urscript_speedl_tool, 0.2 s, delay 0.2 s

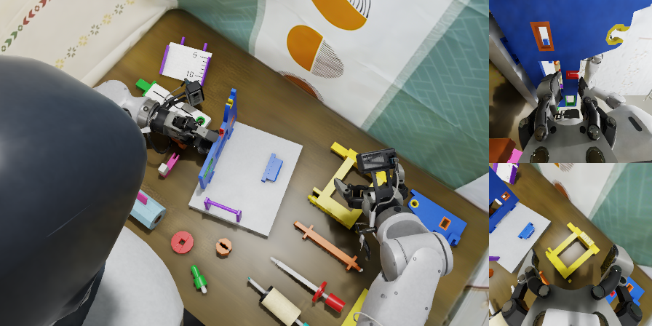R 250 955 315, -16 57 80, 98 0 19, 121. L -70 1010 414, 93 0 -37, 0 -100 0, 29. Camera 1105, 0 94 33, 100 0 0

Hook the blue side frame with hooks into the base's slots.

speedl(in_tool([0.000, 0.000, 0.000, 0.00, 0.00, 0.00]), a=5) # right
rq_move(0) # right
speedl(in_tool([0.002, -0.003, 0.001, 0.00, 0.00, 0.00]), a=5) # left
rq_move(255) # left
